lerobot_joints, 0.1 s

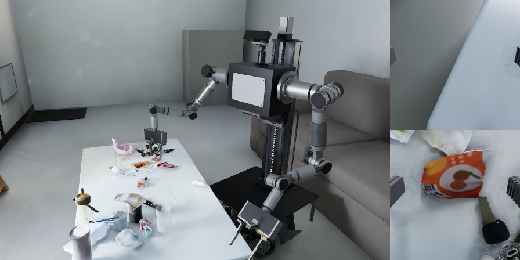R joints 110 -58 -75 -76 24 104 -39, 401 -563 37, 0 1 -100, 30 -95 -1, 76. L joints -78 -90 103 -100 16 43 -22, 585 382 33, 73 -1 -69, 2 -100 4, 92. Torso joints 395. Base. Camera 1289 992 862, -58 -74 -34, -79 62 0
{"right_j1.pos": 109.7, "right_j2.pos": -58.5, "right_j3.pos": -74.6, "right_j4.pos": -75.6, "right_j5.pos": 23.9, "right_j6.pos": 104.0, "right_j7.pos": -38.6, "right_grip.pos": 83, "left_j1.pos": -78.3, "left_j2.pos": -89.5, "left_j3.pos": 103.4, "left_j4.pos": -99.7, "left_j5.pos": 15.6, "left_j6.pos": 42.9, "left_j7.pos": -21.7, "left_grip.pos": 100, "t1.pos": 395.0, "forward.pos": 0.0, "left.pos": 0.0, "turn_left.pos": 0.0}

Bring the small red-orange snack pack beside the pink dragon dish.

{"right_j1.pos": 109.4, "right_j2.pos": -59.1, "right_j3.pos": -75.1, "right_j4.pos": -72.9, "right_j5.pos": 23.4, "right_j6.pos": 101.0, "right_j7.pos": -39.0, "right_grip.pos": 83, "left_j1.pos": -78.3, "left_j2.pos": -89.5, "left_j3.pos": 103.4, "left_j4.pos": -99.7, "left_j5.pos": 15.6, "left_j6.pos": 42.9, "left_j7.pos": -21.7, "left_grip.pos": 100, "t1.pos": 395.0, "forward.pos": -0.1, "left.pos": 0.0, "turn_left.pos": 0.0}
